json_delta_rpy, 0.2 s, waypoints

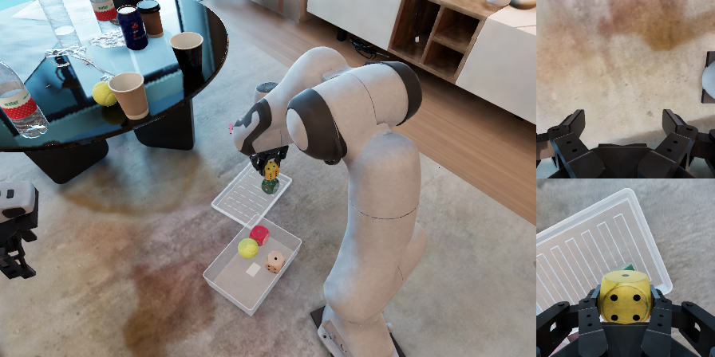R 519 -322 106, 0 -1 -100, 13 -99 1, 46. L 326 322 306, -1 0 -100, -100 2 1, 85. Camera -200 -7 973, 60 -26 -76, -40 -92 0

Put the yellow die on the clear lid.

{"right": {"position": {"x": 20.6, "y": 14.6, "z": 0.0}, "rotation": {"roll": 0.5, "pitch": 0.5, "yaw": 9.3}, "grip": 0.07}}
